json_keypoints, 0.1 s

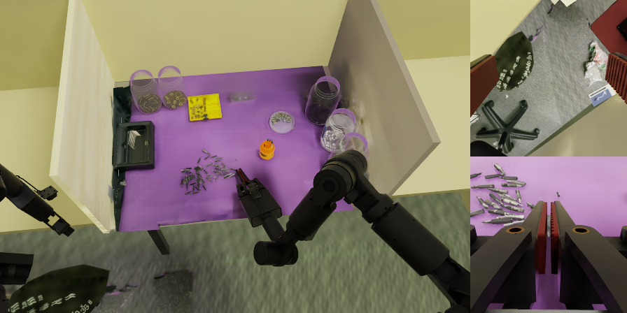R 560 -51 17, 88 26 -39, 28 -96 0, 3. L 379 452 187, 2 -4 -100, -69 -72 2, 86. Camera -13 23 1155, 49 -5 -87, -10 -100 0
{"right": {"points": [454.2, -82.8, 63.0, 557.0, -40.4, 16.6, 563.5, -62.4, 16.6]}, "left": {"points": [376.8, 456.9, 307.2, 342.4, 414.2, 188.1, 415.3, 490.6, 186.5]}}

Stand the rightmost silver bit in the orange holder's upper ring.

{"right": {"points": [452.0, -81.2, 62.2, 555.0, -39.4, 15.9, 560.8, -58.8, 15.8]}}
